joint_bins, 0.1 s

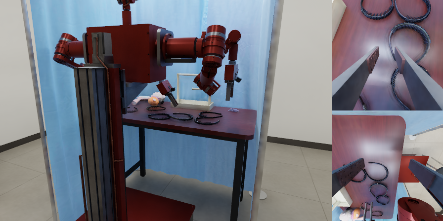R joints 157 -106 -54 -114 -84 142 7, 314 -417 176, 0 1 -100, -100 3 0, 94. L joints 30 113 95 48 -21 -92 -126, 448 -64 76, 8 -54 -84, -99 -17 1, 31. Camera -867 -548 387, 89 38 -25, 39 -92 0

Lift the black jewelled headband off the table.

128 128 128 128 128 128 128 255 131 130 130 126 129 135 127 82
